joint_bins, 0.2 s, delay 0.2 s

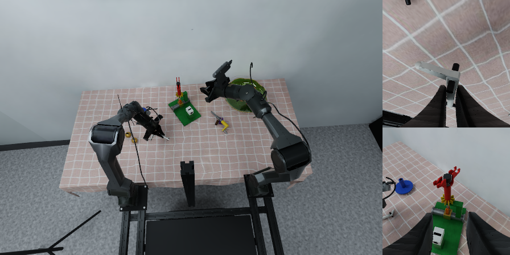R joints 15 80 -67 51 34 -62, 372 -87 304, 60 62 -50, 72 -69 0, 32. L joints -8 108 -61 -35 60 -44, 273 140 69, -21 -46 -86, 83 -55 8, 7. Camera -187 8 1011, 46 -2 -89, -8 -100 -2

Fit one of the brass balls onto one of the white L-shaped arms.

128 128 128 128 128 128 82 128 128 128 128 128 128 0
